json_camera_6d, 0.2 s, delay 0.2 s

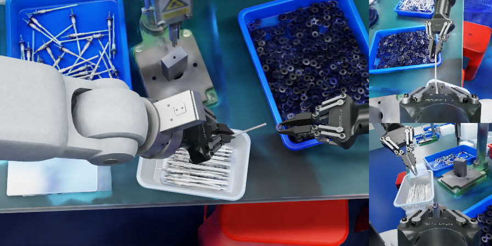R 172 8 957, -88 11 47, 16 -85 50, 13. L 76 20 903, 58 7 81, 21 95 -23, 6. Camera 1015, 0 -30 -95
{"right": {"position": [0.172, 0.008, 0.957], "rotation": [-0.452, -0.513, -0.730, 0.161, -0.851, 0.499], "gripper": 0.013}, "left": {"position": [0.076, 0.020, 0.903], "rotation": [0.788, -0.299, -0.539, 0.207, 0.952, -0.226], "gripper": 0.006}}

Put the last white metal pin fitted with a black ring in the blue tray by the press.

{"right": {"position": [0.131, 0.041, 0.934], "rotation": [-0.351, -0.485, -0.801, -0.024, -0.850, 0.526], "gripper": 0.000}, "left": {"position": [0.090, 0.017, 0.882], "rotation": [0.650, -0.404, -0.643, 0.323, 0.913, -0.248], "gripper": 0.000}}
